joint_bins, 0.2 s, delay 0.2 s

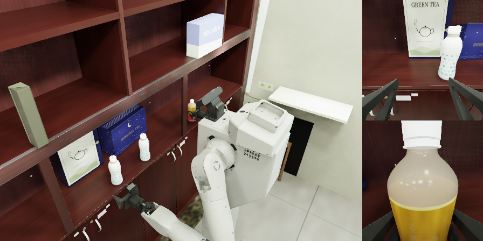R joints 15 -52 -5 98 -52 5 -11, 609 -553 115, 99 -13 -2, -13 -99 -1, 57. L joints -36 23 14 -127 26 3 -3, 446 370 111, 100 1 0, 1 -100 -1, 89. Torso joints -205. Base. Camera -430 1000 1292, 49 -67 -56, -81 -59 0

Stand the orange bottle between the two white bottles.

145 129 120 142 129 130 126 47 128 128 128 128 128 128 128 255 128 128 128 128
